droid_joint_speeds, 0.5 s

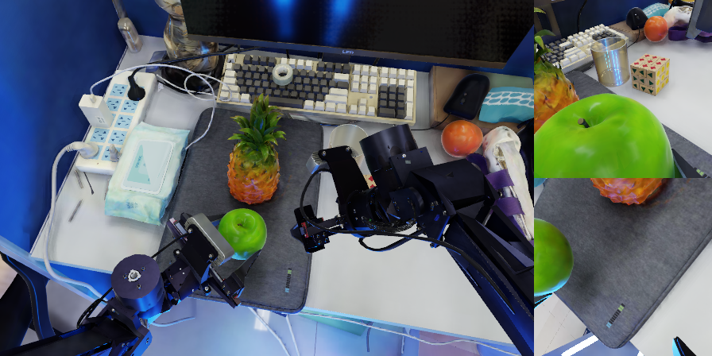R joints 20 102 92 -57 -24 2, 373 -96 173, 16 50 -85, 41 -82 -40, 88. L joints -32 101 36 55 16 12, 373 30 128, 67 -72 -19, -74 -66 -10, 77. Camera 139 -18 764, 47 0 -88, 1 -100 0

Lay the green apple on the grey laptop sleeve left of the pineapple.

[-0.04, -0.05, -0.28, 0.40, 0.38, 0.13, 0.00, -0.02, 0.15, 0.10, 0.01, -0.72, -0.12, 0.57]
